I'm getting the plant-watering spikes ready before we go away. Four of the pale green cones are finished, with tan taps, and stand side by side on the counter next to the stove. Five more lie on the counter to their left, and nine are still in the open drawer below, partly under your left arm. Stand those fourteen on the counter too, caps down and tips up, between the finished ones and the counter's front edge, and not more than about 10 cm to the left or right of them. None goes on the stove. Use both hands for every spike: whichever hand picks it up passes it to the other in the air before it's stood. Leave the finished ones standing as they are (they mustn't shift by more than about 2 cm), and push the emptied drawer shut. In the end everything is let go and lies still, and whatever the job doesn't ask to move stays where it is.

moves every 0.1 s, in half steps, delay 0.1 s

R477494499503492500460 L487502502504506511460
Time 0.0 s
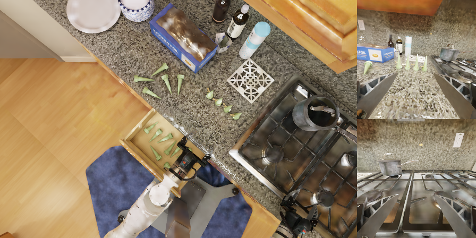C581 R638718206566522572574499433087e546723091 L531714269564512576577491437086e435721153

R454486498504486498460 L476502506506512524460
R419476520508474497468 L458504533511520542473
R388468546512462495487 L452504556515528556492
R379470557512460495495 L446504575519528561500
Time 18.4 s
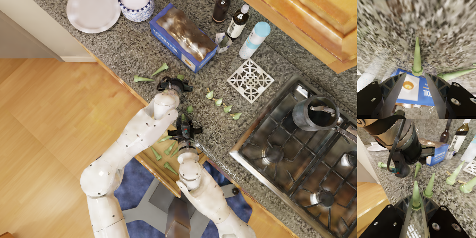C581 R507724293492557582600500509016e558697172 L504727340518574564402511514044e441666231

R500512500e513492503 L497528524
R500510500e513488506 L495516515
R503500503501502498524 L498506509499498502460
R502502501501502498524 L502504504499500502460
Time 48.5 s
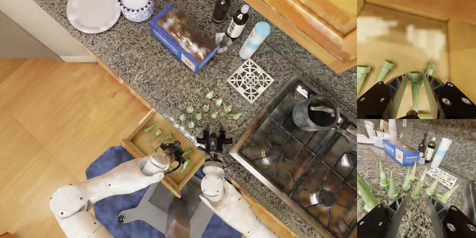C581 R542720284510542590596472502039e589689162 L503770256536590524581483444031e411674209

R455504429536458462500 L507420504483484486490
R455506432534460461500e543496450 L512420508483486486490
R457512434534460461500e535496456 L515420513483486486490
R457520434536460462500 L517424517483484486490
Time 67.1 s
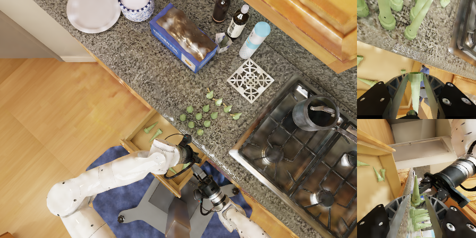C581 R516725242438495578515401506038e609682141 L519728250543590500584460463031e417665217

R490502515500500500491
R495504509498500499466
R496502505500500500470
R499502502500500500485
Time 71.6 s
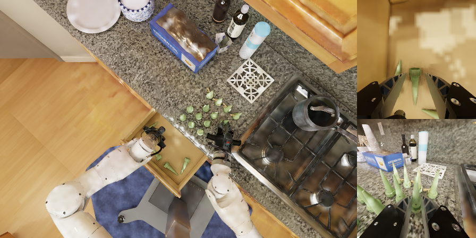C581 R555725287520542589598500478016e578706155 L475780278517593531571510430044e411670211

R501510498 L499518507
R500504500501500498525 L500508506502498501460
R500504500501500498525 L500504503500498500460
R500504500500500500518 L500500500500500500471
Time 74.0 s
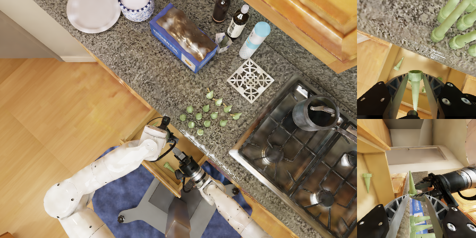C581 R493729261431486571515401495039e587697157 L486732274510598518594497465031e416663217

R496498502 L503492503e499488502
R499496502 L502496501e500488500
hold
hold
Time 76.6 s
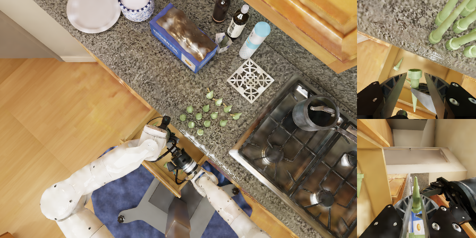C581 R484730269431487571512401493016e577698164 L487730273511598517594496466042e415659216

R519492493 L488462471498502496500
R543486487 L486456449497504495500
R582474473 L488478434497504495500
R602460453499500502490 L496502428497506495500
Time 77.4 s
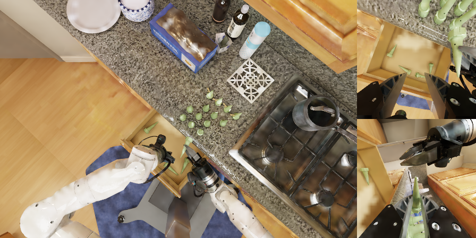C581 R512722260442488581529404506016e599694146 L485728251519598511592486463043e405656205

R563464486462526547490 L525562447493504496500
R564464490461526548490 L531566455493504496500
R565466501461528548490 L536568465494504495500
R563468510462528547490 L538568472494504495500
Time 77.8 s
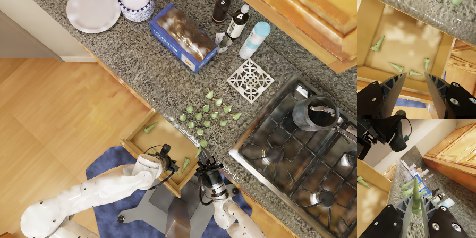C581 R528716258464498593563426523016e605694134 L491740242524597507590481461043e405658205

R558476524462526547490 L540570479491504495500
R558482537462526547490e486520501 L539570489491504495500
R547496549464528545490e469534521 L538570499494502495500
R538508557462528547490 L540570503495502496500
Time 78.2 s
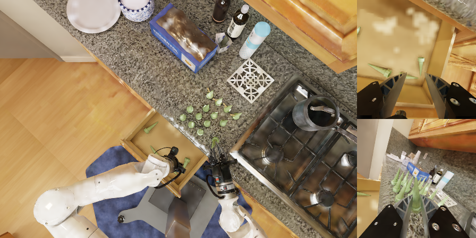C581 R541714264482518597588460524016e604696133 L501754239529596502587475459043e410662211

R527526558462528544490 L533570505494502498500
R521536555466528539490 L529568506493502496500
R507534535475518529490 L515550507
R509522521486512517490 L505534504
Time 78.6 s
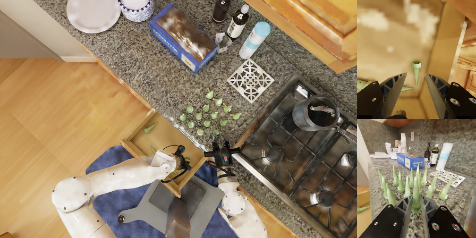C581 R545719275491539592599494513016e594703142 L509767239532595497586470458043e417667217

R505512510493506508490 L500516503
R500504503 L498506499
hold
hold
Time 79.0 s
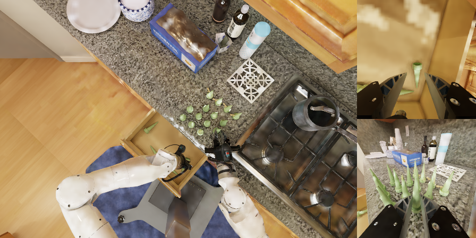C581 R546721277492542590600500509016e591704145 L509770240532595497586470458043e419669218

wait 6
R502510501 L508522499498502499500
R502522501 L518544500
R502526501 L518552497
R503522500 L515550497
R503512500 L510534498
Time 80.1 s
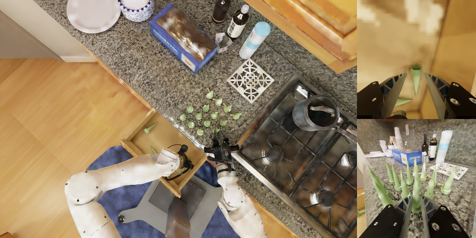C581 R545725277492542590600500509016e591705144 L513778239532595497585469458043e423672221

R503508500 L504520498
R503504500503500500524 L504508501500500500460
R503504500503500500524 L503504500500500500460
R503504497500500500518 L503500500500500500472
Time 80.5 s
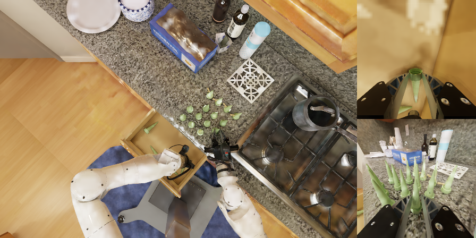C581 R546726277492541591600500509029e591705144 L514782239532595496585469458029e425674222

L503500497500500500472
R503496487505494488500 L498488499500500500472
R504490474511486478500 L496478499498500499490
R497480455521474463500 L495456503498498496490
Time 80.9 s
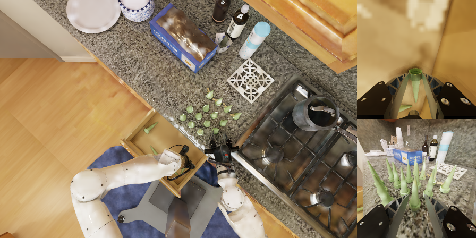C581 R546726275491540591599495512039e593703141 L514781239532595496586469458029e424674221

R490474438530464450500 L495442506497498495490
R478482428530460447500 L496436507497498495490
R469488428530460447500 L496436510497498495490
R461498435532462448500e531470455 L496436510497498495490
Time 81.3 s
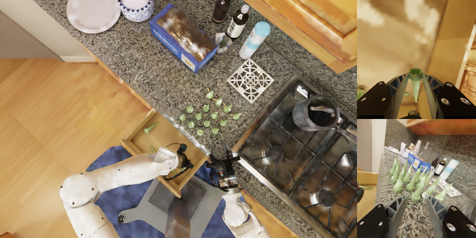C581 R544722263479525595584456530039e605696130 L512770239535594494585466461029e420669219

R456508438530462447500e521478463 L498436511498498496490
R450518441529462448500 L498436511498498496490
R451518447530462447500 L496436510498498493490
R448522453529462445500 L495436512498498493490
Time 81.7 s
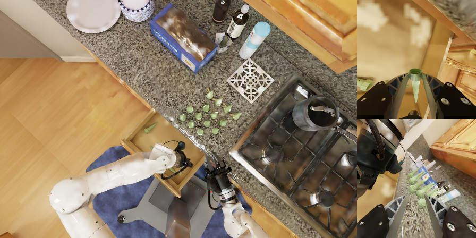C581 R535723250460514591549420534039e610690124 L511758241538592492585462464029e416665217

R449526455529464445500 L496436510497498495490
R447526457530464447500 L498436511498498496490
R449528458530462447500 L495436512498496496490
R451524462529464448500 L496440510498498496490
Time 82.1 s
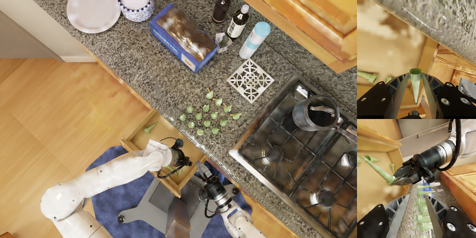C581 R523728240442514580504402521039e612686125 L510745243541591490585458467029e413662214

R452522461526466451500 L495444512498498496490
R465512470519476466500e500494506 L496458510
R480504480511486481500e501500498 L496472510
R491500489507494492500 L499486504
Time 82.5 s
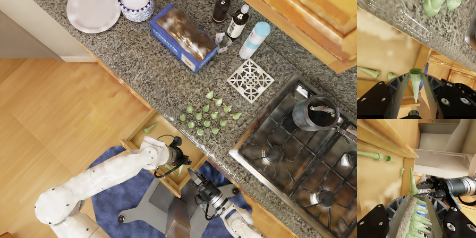C581 R515732234431521570473404502039e613684128 L509736244542590489584456469029e411660213

R498502496 L500494503
hold
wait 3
R488510514
R475520529497500500500
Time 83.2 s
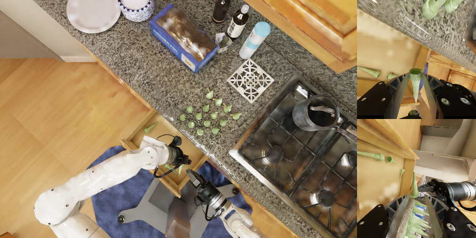C581 R514732233431521569470404499039e612684129 L509735244543590489584456469029e411659213

R467520532
R471516533
R479510524500500500491
R490506515500500500491
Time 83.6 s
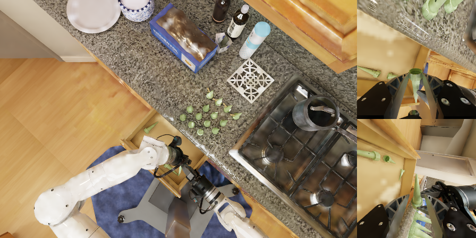C581 R507736239430522568471404500037e608688135 L509735244543590489584456469029e411659213

R496504507500500500466
R496500502500500500470
R500504500498500499484
R500506500498500499484
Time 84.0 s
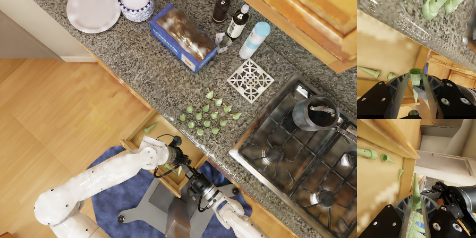C581 R506735241430521569471404499017e607689137 L508735245542590489584456469029e411659213

R500506500498500499484
R500504500
R500504500 L501498498498500499514
R500504500 L501498498498500499511
L492486501503504505508
R497494500 L479478503507508514500
R508488507495506512490 L461488493513516522500
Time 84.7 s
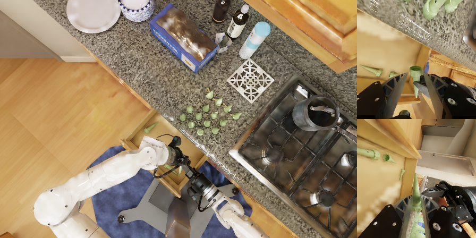C581 R507737241431522569470405501017e607689137 L507733244540591489585459467039e411659213

R515484513487512521490 L439504484516522530500
R531472519477524536490 L438530486515524534500
R541460523469534548490 L441554494517524536500
R545454521467536551490 L446564501515524534500
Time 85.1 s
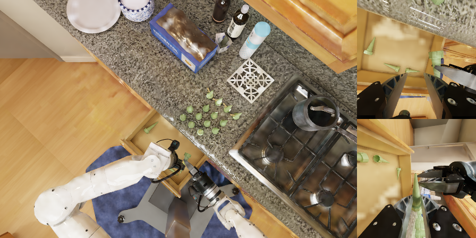C581 R511732244436518575491402516017e607691134 L495736243517598496585483450039e413659214

R544452520467534551490 L445564508515524534500
R544452520470534550490e493524465 L445560521515524534500
R544452520470536550490e489526470 L446560525514524536500e533502529
R545456521467536551490 L447556536514522536500e539498531
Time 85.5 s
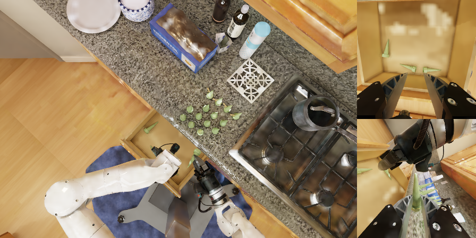C581 R521723249452517586535414537017e607694127 L485748247493599508575511435039e417661218

R544454522467534551490 L445550542515522537500
R545462528468534552490 L444548552515520534500
R543466532470536550490 L446548553512518529500
R541488541468536549490 L442546561507508517500
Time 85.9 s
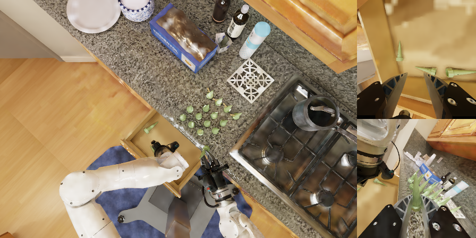C581 R531716254468525591573446541017e603700126 L474758257472593523558535427039e425662224

R533502547468534552490 L444546565502502507500e512470510
R526528546468534549490e423560531 L441538571
R516540543469534545490e413558533 L441532571
R505538528478524531490 L458526548
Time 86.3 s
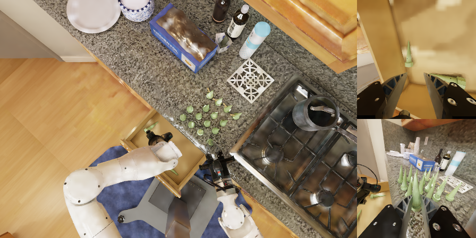C581 R536718264479537591595486527017e591710132 L465767270469591525554539426039e427659225

R506526518487514518490 L472520529e518486510
R505516507493506508490 L487512512e515488507
R503504503 L488502508
L495500503
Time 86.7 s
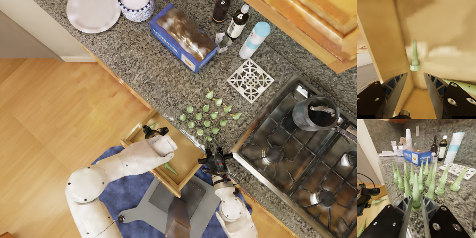C581 R536723267482542589598500520017e583714135 L461770276468591525555540426039e429657227

L496500502
L496500502
L496500502
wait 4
R503512500 L489520506
R503524500 L478542510
R503528497 L473552506
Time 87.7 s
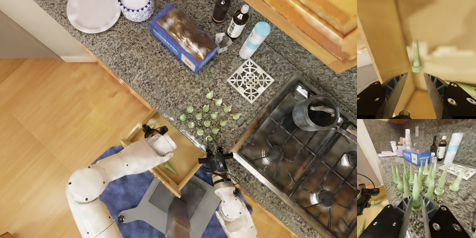C581 R537724267483542589598500519017e583715135 L459773277468591526554540426039e430658227

R501522496 L477552509e528504514
R501514498 L483536507e528494514
R500510497 L485516505
R501506498500500500523e516492500 L495508503499500502462
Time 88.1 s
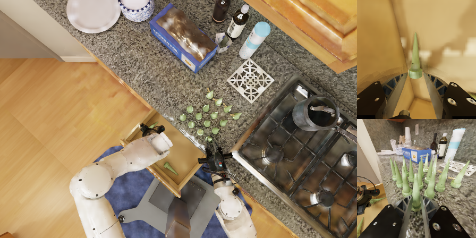C581 R537727267483542589598500519017e583715134 L455781279467591525554540426039e434659229

R498504499500500500523e516490500 L500504500499500502462
R502500501500500500517 L498502499500500500472
L500504497500500500472e509490505
R503494481495500509500 L508482491498500499472e506476502
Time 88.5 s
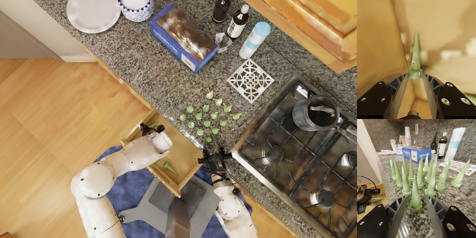C581 R537728267483542589598500519039e585714133 L455782280467591526554541426030e434658229

R505486464490500518500 L515460486
R501474450479500540500 L536426483497506492490
R496468441467500556500 L553406472495512485490
R477472453466500561500e480512499 L570404465490522472490
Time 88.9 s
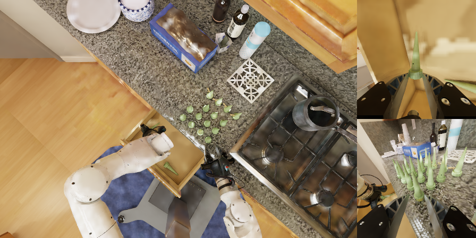C581 R537725258472549583596524518039e583716130 L459771276470592524553537424030e430652227

R455482464466500561500e478508510 L576414458485530463490e433448450
R445502481466498558500 L573424447483530462490
R439514494466498561500 L572430441485530463490
R439524494463500561500 L575434435483530462490
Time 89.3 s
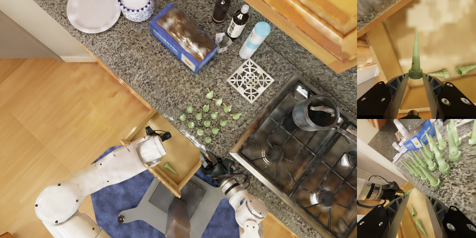C581 R527722252448551569574567507039e577718132 L473753267499599517542516411030e417645217

R440524490462500559500e504494511 L576434434483530462490
R441520483464500556500e521492500 L572436441486528464490e468510464
R447520478467500551500 L568436445486526467490e478508473
R453512475479498530500 L546452463491516479490
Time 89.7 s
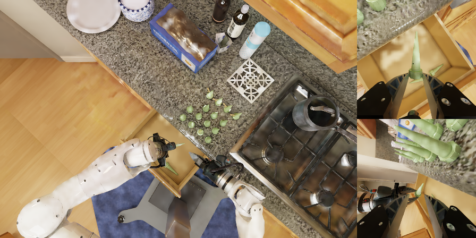C581 R514726249428540557539591486039e575719133 L488740255527596503524496403030e408648208

R463510479491500511500e509500487 L530468478497506492490
R478498489e515496492 L515484486
R492500493 L507494495
R498496499 L503500497
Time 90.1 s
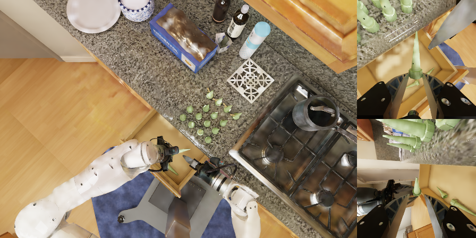C581 R508728246424536554530593480039e575719131 L493734251533594499519492402030e407648207

L503500497
L503498497
L503498497
hold
hold
